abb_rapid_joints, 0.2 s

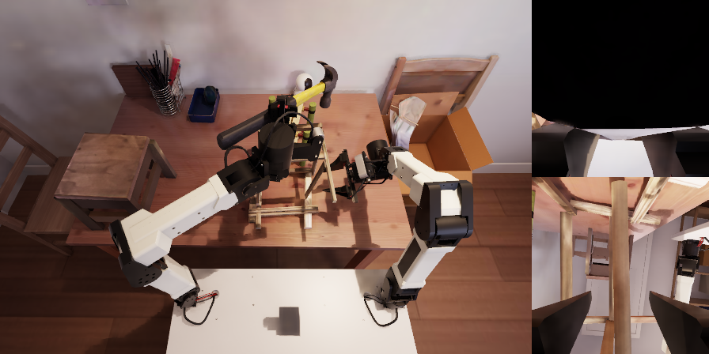R joints 4 103 69 -51 -72 -93, 316 -115 168, -4 95 -30, -99 -8 -12, 62. L joints -59 86 93 -8 -51 90, 343 20 464, 99 -14 -5, 5 -3 100, 32. Camera -137 46 931, 52 3 -85, 1 -100 -2
T_ROB_R: MoveAbsJ [3.9,102.7,69.1,-50.8,-71.9,-92.7], vmax, fine, tool0;
T_ROB_R: g_MoveTo 61.9;
T_ROB_L: MoveAbsJ [-58.6,85.8,92.8,-8.5,-50.5,90.1], vmax, fine, tool0;
T_ROB_L: g_MoveTo 32.3;

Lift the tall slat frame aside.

T_ROB_R: MoveAbsJ [5.2,102.0,67.3,-45.7,-71.7,-88.7], vmax, fine, tool0;
T_ROB_R: g_MoveTo 61.6;
T_ROB_L: g_MoveTo 0.0;
